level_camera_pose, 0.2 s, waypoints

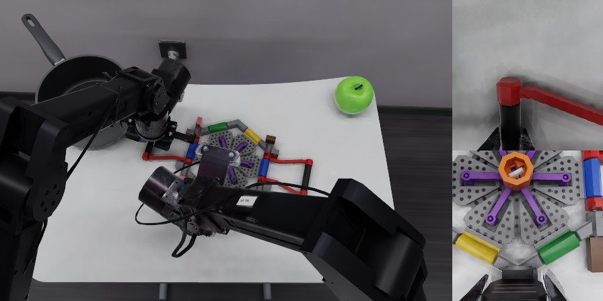R -8 788 272, 15 86 48, 96 -2 -26, 38. L -143 823 406, -14 98 15, 96 17 -24, 14. Camera 841, 1 91 42, 100 -2 0
R498697318515586548596498474038 L464706351486598515596517476014

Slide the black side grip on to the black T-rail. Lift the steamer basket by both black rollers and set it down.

R501698317518586547596494474000 L464706352486598515596517476000
